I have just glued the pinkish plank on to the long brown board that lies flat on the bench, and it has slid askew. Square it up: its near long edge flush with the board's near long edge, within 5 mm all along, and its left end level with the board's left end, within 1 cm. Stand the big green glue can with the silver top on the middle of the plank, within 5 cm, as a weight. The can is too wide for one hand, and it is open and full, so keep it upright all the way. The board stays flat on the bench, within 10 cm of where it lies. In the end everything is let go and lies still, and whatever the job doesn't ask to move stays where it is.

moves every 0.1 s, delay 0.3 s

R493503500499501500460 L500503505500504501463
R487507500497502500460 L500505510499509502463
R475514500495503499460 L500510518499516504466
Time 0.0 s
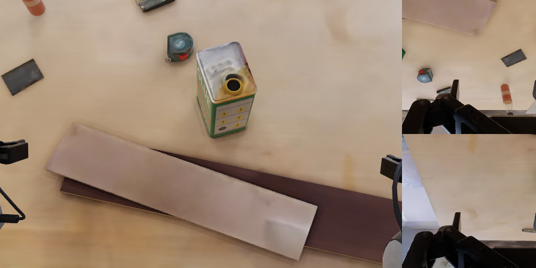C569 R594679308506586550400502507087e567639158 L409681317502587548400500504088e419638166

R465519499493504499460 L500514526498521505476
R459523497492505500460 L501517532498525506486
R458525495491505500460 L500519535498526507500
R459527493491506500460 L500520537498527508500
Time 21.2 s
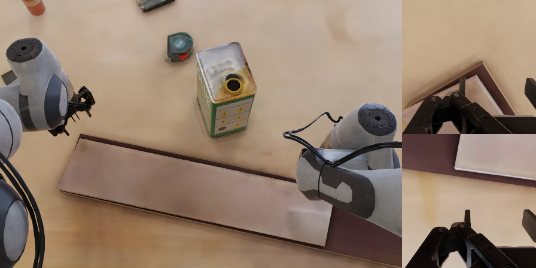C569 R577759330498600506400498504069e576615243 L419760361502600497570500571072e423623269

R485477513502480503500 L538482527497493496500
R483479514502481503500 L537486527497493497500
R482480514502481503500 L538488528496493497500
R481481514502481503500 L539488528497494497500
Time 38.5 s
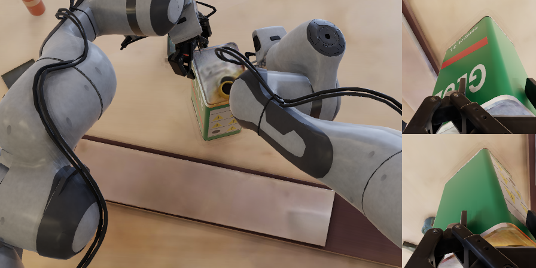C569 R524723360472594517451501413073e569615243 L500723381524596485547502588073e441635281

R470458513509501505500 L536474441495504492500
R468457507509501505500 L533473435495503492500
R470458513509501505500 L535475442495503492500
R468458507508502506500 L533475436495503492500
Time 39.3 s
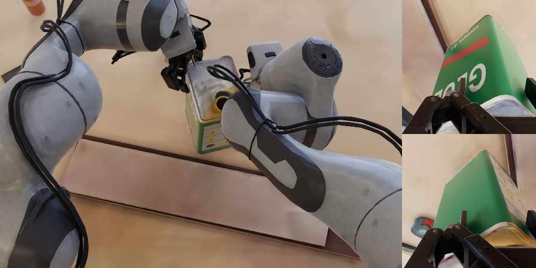C569 R521720349472594517451501413073e566613232 L496719370523596484547503588073e438626271

R467461503509501506500 L531479433496504492500
R466460500509501506500 L530479431496504492500
R468460507509502506500 L532479438496504491500
R467460504509502506500 L530479435496504491500
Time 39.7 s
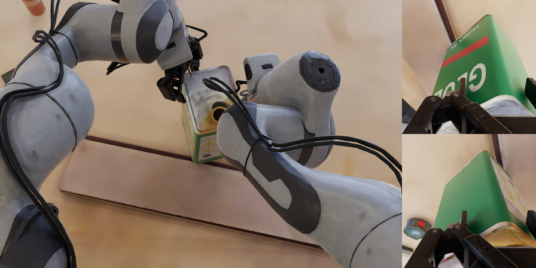C569 R519720342472594517451501413073e564612226 L494719363523596484547504588073e436623266

R466460501509502506500 L529479432497504491500
R468460507509502506500 L531480439497504492500
R467460503508502506500 L530480435497504492500
R466459500508502506500 L529480433497505492500
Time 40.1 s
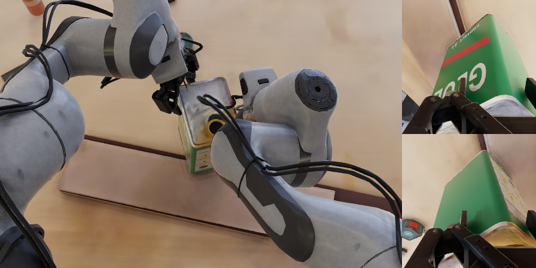C569 R516720334472594517451501413073e563612218 L492719355523596484547504588073e434619259

R465459495508502507500 L527480429497505492500
R467459503508502507500 L529480437497505492500
R466458501509503506500 L528479435497504492500
R465457499509503506500 L528479434497504492500
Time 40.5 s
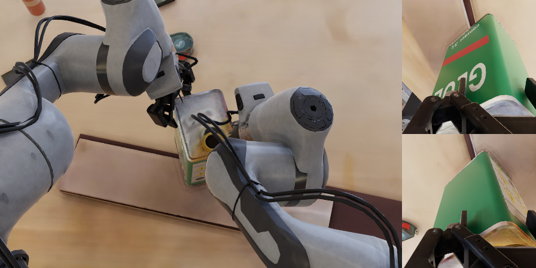C569 R514720326472594517452501413073e562613211 L490719347523596484546504588073e432616252

R465457497508503507500 L527480433497504492500
R464457496508504507500 L527480432497505492500
R466459500508504507500 L528482436497505492500
R467460504508504507500 L529484441498505492500
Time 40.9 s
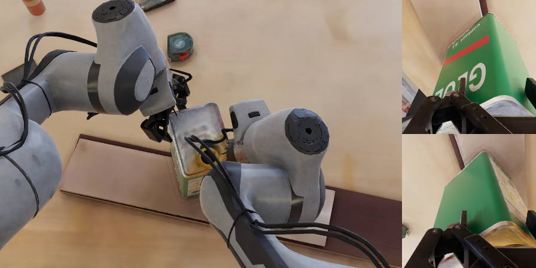C569 R512720318472594517452501412073e562614202 L487718339523596483546504589073e429614245

R469462511508504507500 L531486447498505492500
R471464516508504508500 L533488453498504492500
R472466522508504508500 L535489459497504493500
R473467527508504508500 L536491463497505493500
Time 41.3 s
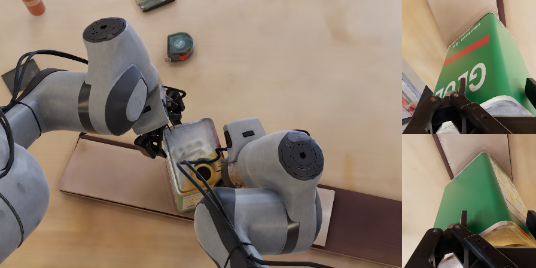C569 R509720309472595517453502412073e563616195 L485719330523596483547504588073e427612237

R474467531509504507500 L536491467497505493500
R474467533509504507500 L536490469498504492500
R474467534509504507500 L536490470498504493500
R474469534509504507500 L536492470497504493500
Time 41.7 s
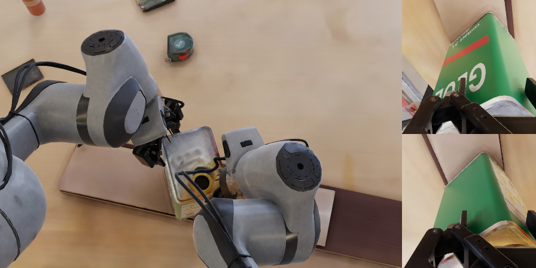C569 R509722306472595516453501412073e564616192 L484721326523596483547504588073e426612235

R475472533508503507500 L535495469496505494500
R476476531508503506500 L534498468496505494500
R480481527506503505500 L531501471496505495500
R483486522504502504500 L527503473496504496500
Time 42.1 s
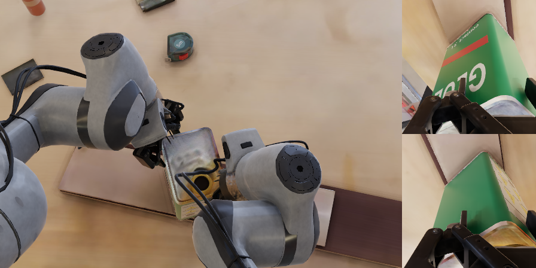C569 R509723306472595516452501412073e564616192 L484722327524596484547503588073e426612234

R489491516503502502500 L522505478497504497500
R494496511501501501500 L516507484499504498500
R500500504499501499500 L509507492501503499500
R507504498498501498500 L502507500502502500500
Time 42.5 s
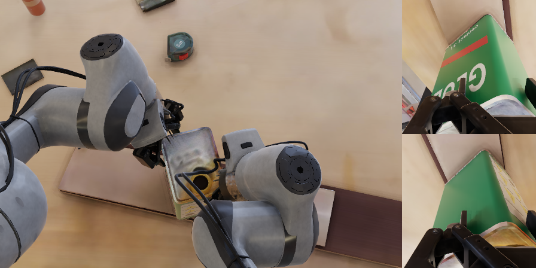C569 R508723306471594517452501413073e564616193 L484722327524596485547502588073e426612234

R513503494498501498500 L496506503
R518502491 L493503505
R524494488 L486498509
R528486485 L480493514
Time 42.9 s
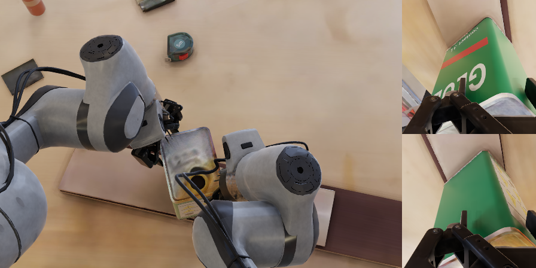C569 R509724306472594517451501413073e564616192 L483723328523596486548501588073e426612234

R529472481 L474479518
R530461478 L472465522
R528447477 L474448523
R527438477 L477437522
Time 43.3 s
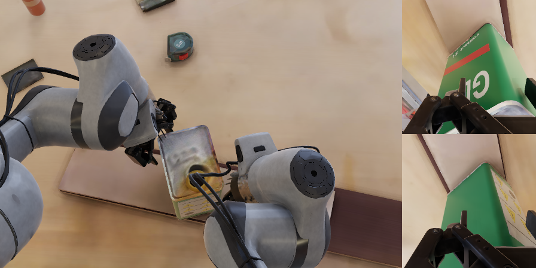C569 R515724304472595516449500414073e565618188 L479723329523596486549501587073e425612234

R524436480 L482434520
R521436483 L485437518
R514454488 L491456514
R510471493 L496475512
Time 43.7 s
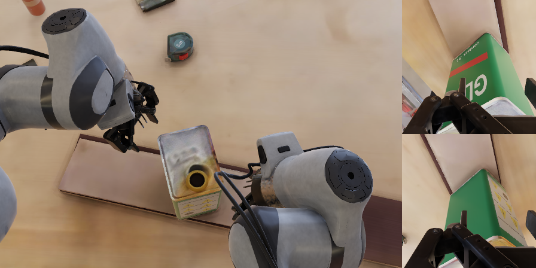C569 R523711299472595516451500413073e567624176 L470711333523596485549502587073e423611232

R507486496497501498500 L500490510
R506493498497501498500 L502496509
R505494499497501498500e495497504 L502497509
R505494499497501498500e495497504 L502497509
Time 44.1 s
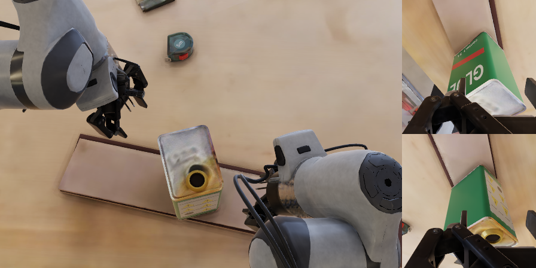C569 R526699296471594518452502412073e569630167 L467698335523596486549500587073e422611229

R504494499497501498500 L502497509
R503493499497501498500 L502497509
R502493499497501498500 L502497509
R502493499497501498500 L502497509
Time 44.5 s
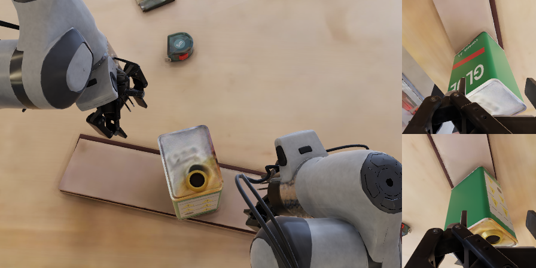C569 R527699296471594517451501413073e569630167 L467698335523596486549501587073e422611229

R502493500498501498500 L502497509
R502493500498500498500 L502498508
R501493500498500498500 L502499505
R501493500498500498500 L502500503
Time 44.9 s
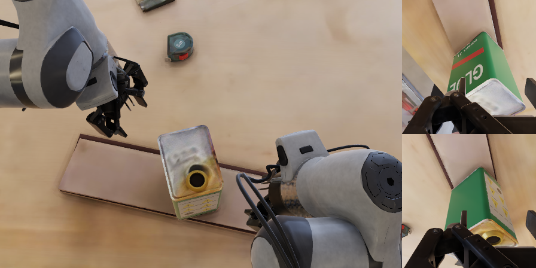C569 R527699296471594517451501413073e568630167 L467698335523596487549500587073e422611229

R501493500498500498500 L501500502
R501493500498500498500
R501493500498500498500
R502493500498501498500
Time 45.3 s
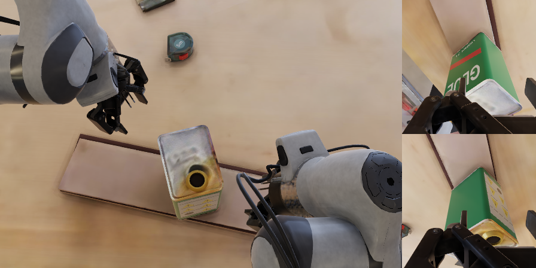C569 R527699296471594517451501413073e568630167 L467698337523596487549500587073e422611230

R502495500
R501498501
hold
hold
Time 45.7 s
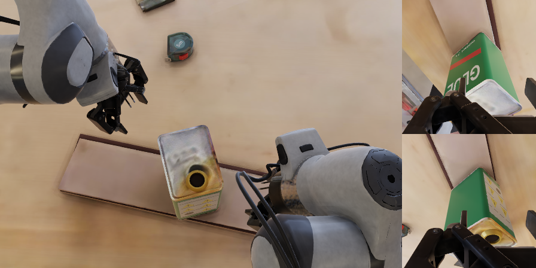C569 R527698296472595516452501412073e568630167 L467698337523596487549500587073e422611231

hold
hold
hold
hold
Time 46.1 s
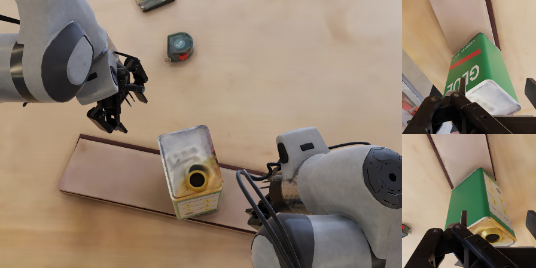C569 R528697296472595516451501413073e568630167 L467698337523596486549500587073e422611231

hold
hold
hold
hold
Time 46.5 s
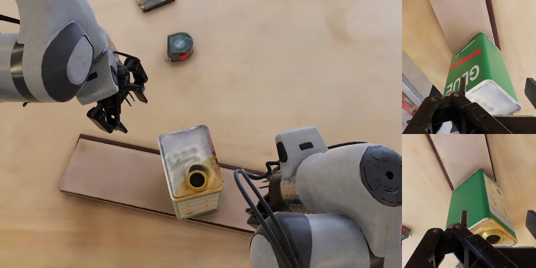C569 R528698296473595516451500413073e568630168 L467698337523596486549500587073e422611231

hold
hold
hold
hold
